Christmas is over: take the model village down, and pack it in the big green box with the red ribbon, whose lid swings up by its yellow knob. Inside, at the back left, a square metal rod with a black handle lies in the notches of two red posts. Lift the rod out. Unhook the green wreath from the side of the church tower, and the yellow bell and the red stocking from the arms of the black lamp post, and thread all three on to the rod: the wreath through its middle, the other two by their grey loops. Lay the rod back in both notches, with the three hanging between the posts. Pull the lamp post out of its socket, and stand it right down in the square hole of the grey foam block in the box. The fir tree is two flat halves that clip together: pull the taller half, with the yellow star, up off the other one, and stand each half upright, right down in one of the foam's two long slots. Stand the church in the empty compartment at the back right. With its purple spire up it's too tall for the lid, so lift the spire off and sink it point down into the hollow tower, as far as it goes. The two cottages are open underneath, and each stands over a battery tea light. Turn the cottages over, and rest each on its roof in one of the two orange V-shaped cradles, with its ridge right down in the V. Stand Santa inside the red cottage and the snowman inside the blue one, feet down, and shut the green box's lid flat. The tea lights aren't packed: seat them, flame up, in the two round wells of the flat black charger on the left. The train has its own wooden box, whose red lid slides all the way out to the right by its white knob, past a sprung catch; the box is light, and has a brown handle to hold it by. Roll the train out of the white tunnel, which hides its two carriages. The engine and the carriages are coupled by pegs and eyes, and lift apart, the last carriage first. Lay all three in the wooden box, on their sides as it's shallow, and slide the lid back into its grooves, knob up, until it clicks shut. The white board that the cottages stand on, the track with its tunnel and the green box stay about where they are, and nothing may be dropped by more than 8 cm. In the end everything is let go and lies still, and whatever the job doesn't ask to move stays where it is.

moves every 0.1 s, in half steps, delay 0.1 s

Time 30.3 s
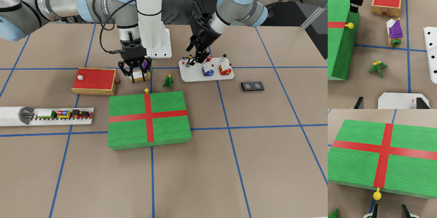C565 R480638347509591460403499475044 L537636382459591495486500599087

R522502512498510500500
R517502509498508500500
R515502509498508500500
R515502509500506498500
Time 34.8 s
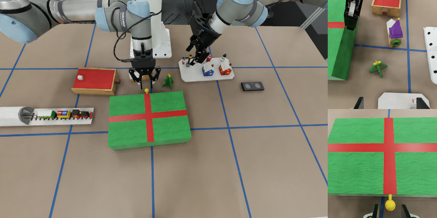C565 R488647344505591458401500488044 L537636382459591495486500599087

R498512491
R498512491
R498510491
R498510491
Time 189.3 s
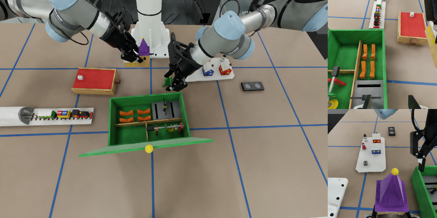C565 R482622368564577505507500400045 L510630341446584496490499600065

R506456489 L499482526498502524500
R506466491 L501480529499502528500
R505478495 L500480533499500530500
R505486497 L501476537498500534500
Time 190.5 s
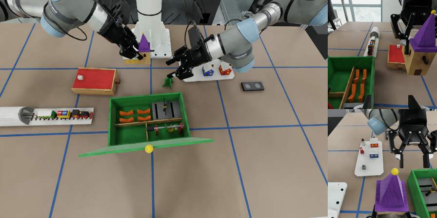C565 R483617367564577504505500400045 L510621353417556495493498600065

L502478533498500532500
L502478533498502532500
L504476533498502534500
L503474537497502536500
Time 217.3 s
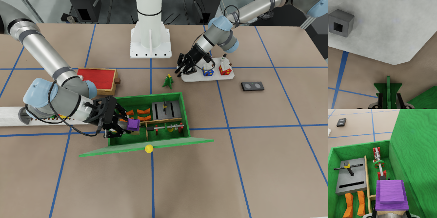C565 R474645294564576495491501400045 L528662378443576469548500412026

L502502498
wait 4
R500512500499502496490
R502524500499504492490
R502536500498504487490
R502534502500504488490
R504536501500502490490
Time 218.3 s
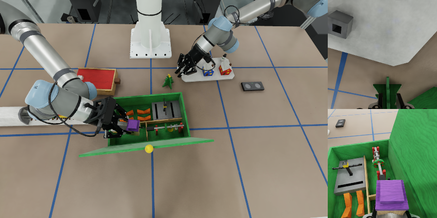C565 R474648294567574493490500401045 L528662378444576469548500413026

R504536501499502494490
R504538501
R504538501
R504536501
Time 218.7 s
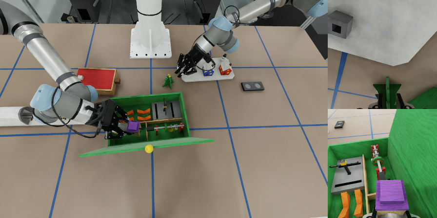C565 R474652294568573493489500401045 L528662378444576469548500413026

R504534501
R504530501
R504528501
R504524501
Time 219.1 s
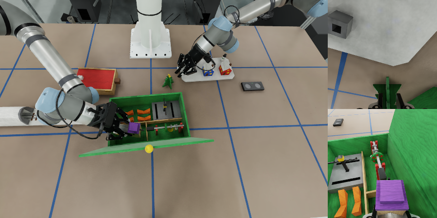C565 R474656294568573492489500401045 L528662378444576469548500413026

R504522503
R504520503
R504518503
R504516501
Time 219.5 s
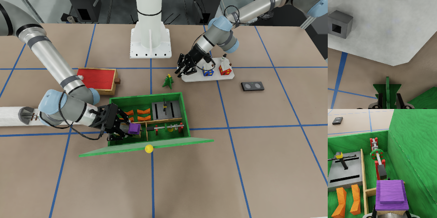C565 R474659294568573492489500401045 L528662378444576469548500413026

R504514501
R504514501
R504512501
R504510501
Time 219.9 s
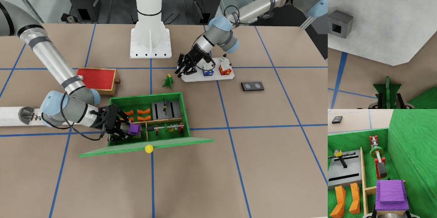C565 R474661294568573492489500401045 L528662378444576469548500413026

R504510501
R504508501
R504508501
R504508501
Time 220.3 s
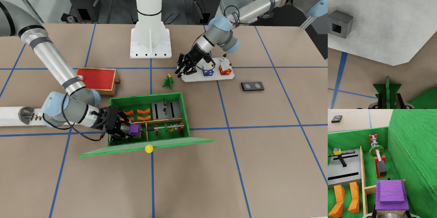C565 R474662294568573492489500401045 L528662378444576469548500413026

R504508501
R504508501
R504508501
R504508501
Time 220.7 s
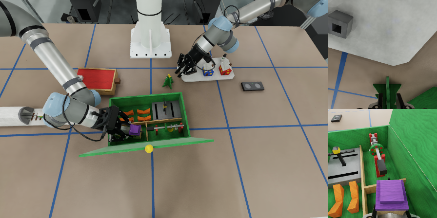C565 R474663294568573492489500401045 L528662378444576469548500413026

R504508503
R504508503
R504506503
R504504501
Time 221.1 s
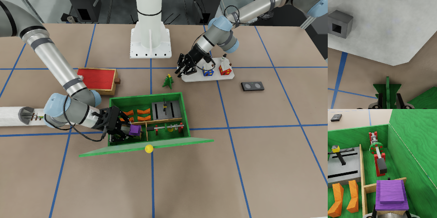C565 R474664294568573492489500401045 L528662378444576469548500413026

hold
hold
hold
hold
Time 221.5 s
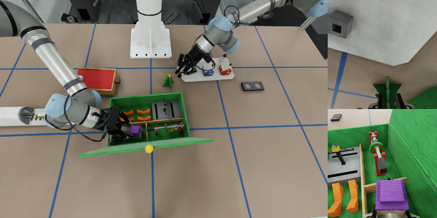C565 R474664294568573493489500401045 L528662378444576469548500413026

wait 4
L494510497
L489518494
L483526491
L482528489502498498500
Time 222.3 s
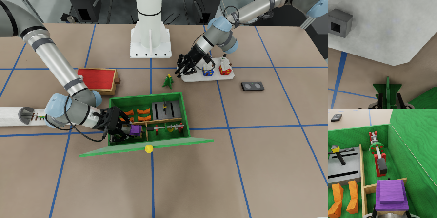C565 R475664294569572493489500401045 L527663378443576469548500413026

L484526489
L484524489
L486524489
L486522489
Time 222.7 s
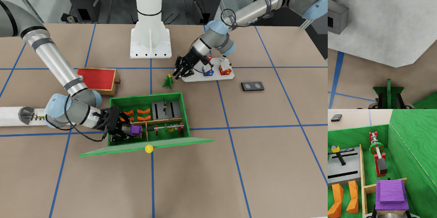C565 R475664294569572493489500401045 L524666377444577469549501413026

L488522490
L488520490
L490516490
L492514490
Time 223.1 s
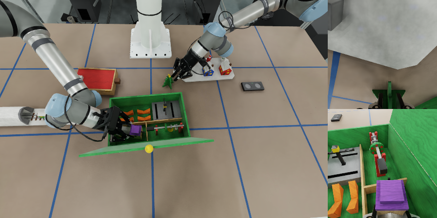C565 R475664294569572493489500401045 L523669376444577469549501413026

L493514493
L493512493
L493512493
L495510493
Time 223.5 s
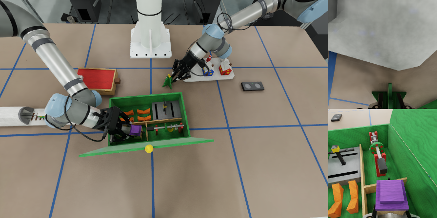C565 R474664294569572493489500401045 L521671375444577469549501413026

L495510493
L495508493
L497508493
L497508493
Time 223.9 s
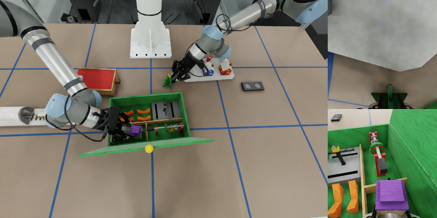C565 R474664294569572493489500401045 L521672375444577469549501413026

L497508493
L497506495
L497506495
L497506495
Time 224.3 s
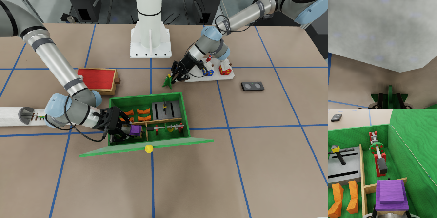C565 R474664294569572493489500401045 L520672374444577469549501413026

L497506495
L497508495
L497508493
L497506495
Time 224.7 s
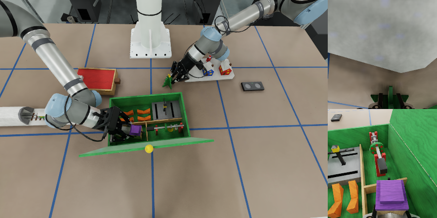C565 R474664294569572493489500401045 L519673374444577469549501413026

L499504496
L501502496
L501502496498500500473
L501502496498500500473
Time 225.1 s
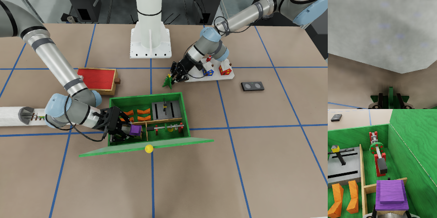C565 R474664294569572493489500401045 L519674374444577469549501413026

L501502496500500500473
hold
L502500498500500500482
L502500500500500500493
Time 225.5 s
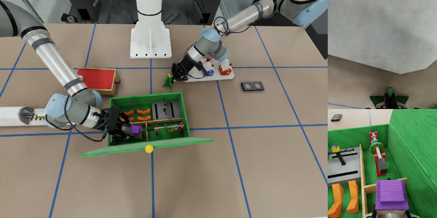C565 R474664294569572493489500401045 L519674373444577469549500413006

L502500500500500500494
L500500500500500500494
L500500502
L500500502
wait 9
R500500500500500500514
R500500500500500500508
R500500500500500500508
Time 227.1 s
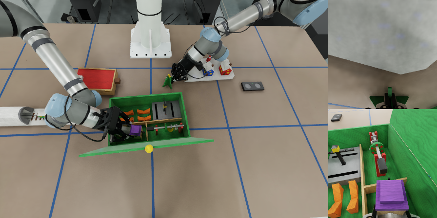C565 R474664294569572493489500401045 L519674374444577469549500413006

R500500500500500500508
R500500500500500500505
hold
hold
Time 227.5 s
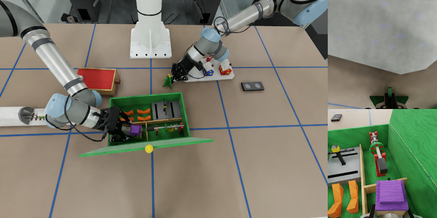C565 R474664294569572493489500401052 L519674374444577469549500413006

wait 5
R500472500
R500444500
R500400500
R498368502
R499344506502502500473
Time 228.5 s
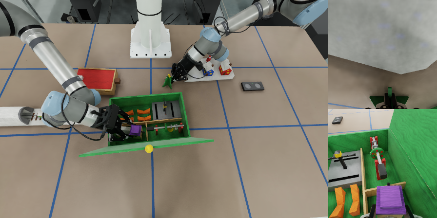C565 R475656294569572493489500401052 L519674374444577469549500413006

R502332511502502502473
R506368521503506505473
R511406530505510507490
R515444537506512509487
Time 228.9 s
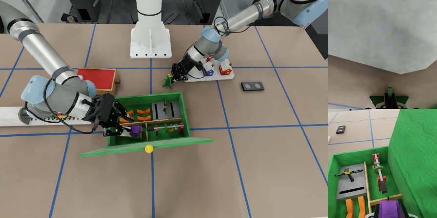C565 R476638295568573492488501401026 L519674374444577469549500413006

R519470542506514509500
R520486544506514509500
R524494547508514510500
R521498542506514509500
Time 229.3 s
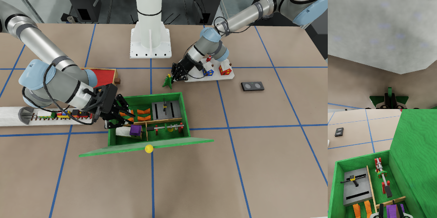C565 R478634300564576490482503402026 L519674373444577469549500413006

R521500542506514509500
R521502542506514511500
R522502545508514512500
R522504545508514512500
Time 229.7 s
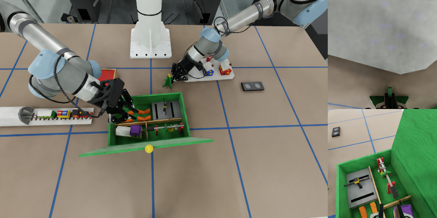C565 R480634304561579489476504403026 L519674373444577469549500413006

R524504547508514512500
R524504547508514512500
R521504542506512509500
R521504542506514509500
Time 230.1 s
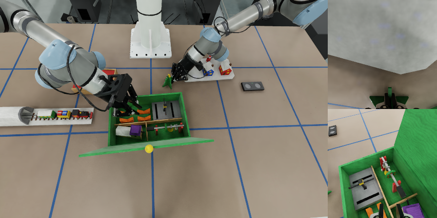C565 R483634309556582488470506405026 L519674373444577469549500413006

R521504542506514509500
R522504545506514509500
R522502547508514512500
R524502547508514512500
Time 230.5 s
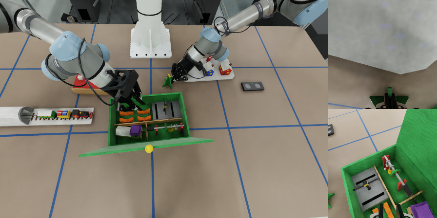C565 R486634314552584487465507407026 L519674373444577469549500413006

R524502547508514512500
R523500543506512509500
R523500543506514509500
R522500545506514509500
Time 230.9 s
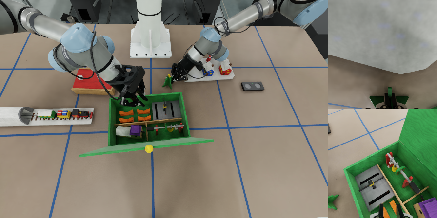C565 R488634319547587487459508409026 L519674373444577469549500413006

R524500545506514509500
R526500547506514509500
R526502547506514511500
R526502547508514512500
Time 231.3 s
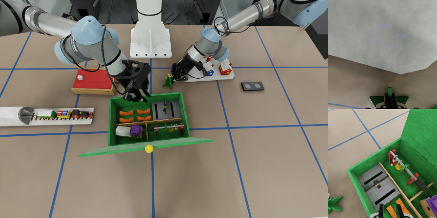C565 R491634324543589486453509412026 L519674373444577469549500413006

R523502543506512509500
R523500543506512509500
R525500543506514509500
R524500545506514509500
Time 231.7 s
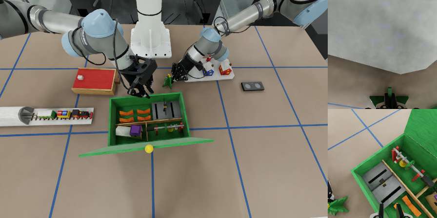C565 R493635329539591486448509415026 L519674373444577469549500413006

R526500547508514512500
R526500547508514512500
R526500547508514512500
R523500543506514509500
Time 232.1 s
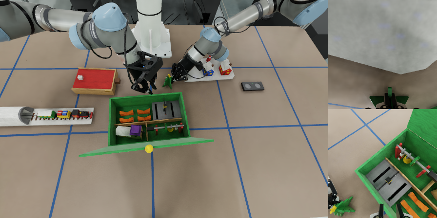C565 R496635334533593487443509419026 L519674373444577469549500413006

R523502543506514509500
R523504543506514509500
R524504545506514509500
R524506547506514509500
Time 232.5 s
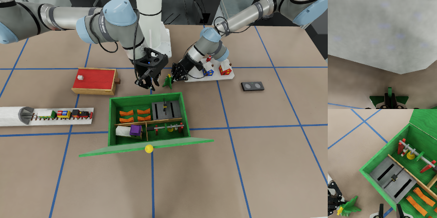C565 R499635338529595488437509422026 L519674373444577469549500413006

R524506547506514511500
R524506547506514511500
R523504543506512509500
R523506543506512509500
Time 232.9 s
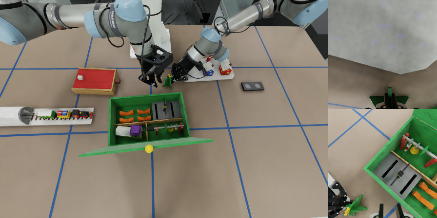C565 R501636343524596488433508427026 L519674373444577469549500413006

R523508543506512509500
R522512545506514509500
R522514545508514512500
R522516547508514512500
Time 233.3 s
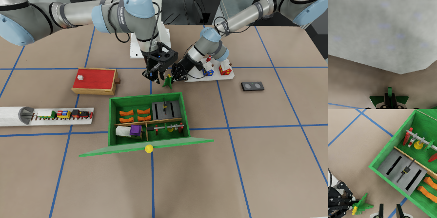C565 R504636348520597490429507430026 L519674373444577469549500413006

R524516547508514512500
R522514545506514511500
R523516543506514509500
R523518543506514509500
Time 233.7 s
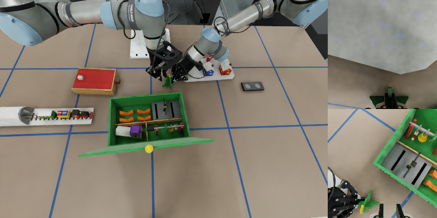C565 R507638353515599492424506435026 L519674373444577469549500413006

R523520543506514509500
R523520543506512509500
R521520542506512511500
R519518540506512509500
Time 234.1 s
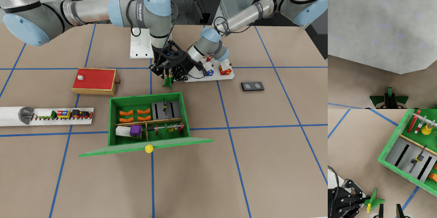C565 R509640358511599494421505439026 L519674373444577469549500413006

R517518538506510509500
R516516533504510509500
R513514529505508507500
R511512526503508507500
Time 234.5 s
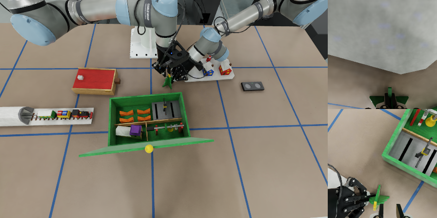C565 R511642362507600496418503443026 L519674373444577469549500413006

R512510525503506505500
R510510522503506505500
R510510522503506505500
R511510520503506505500
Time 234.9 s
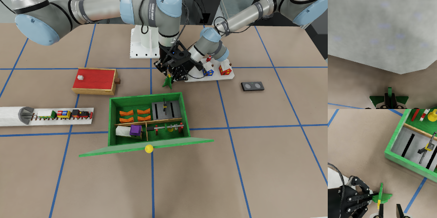C565 R513643364505600497416502445026 L519674373444577469549500413006

R509510520503506505500
R509508518503504505500
R507508518503504505500
R507506516
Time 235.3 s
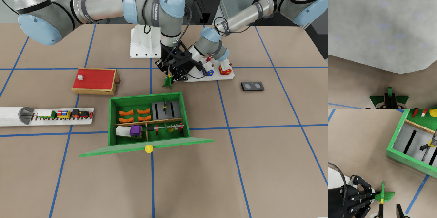C565 R514644366503600498415501447026 L519674373444577469549500413006

R505506515
R506506513502504502500
R506506513
R504506513
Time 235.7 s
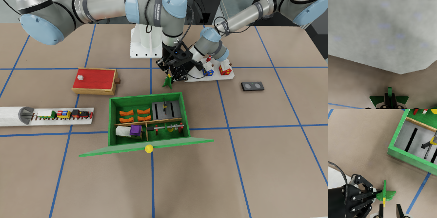C565 R514644367502600498414501448026 L519674373444577469549500413006

R504506511
R504504511502502502500
R504504511
R504504511
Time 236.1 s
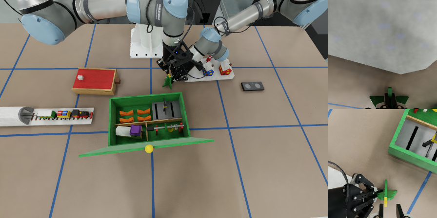C565 R515645368501600499414500449026 L519674373444577469549500413006

R504504511502502502500
R504506511
R504506511502504502500
R504506511
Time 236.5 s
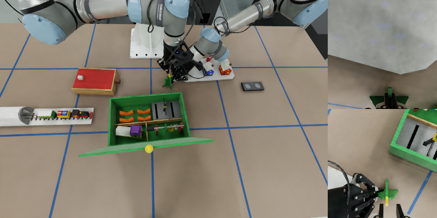C565 R515645369501600499413500450026 L519674373444577469549500413006

R504504511
R502502509
R501502506
R501502506
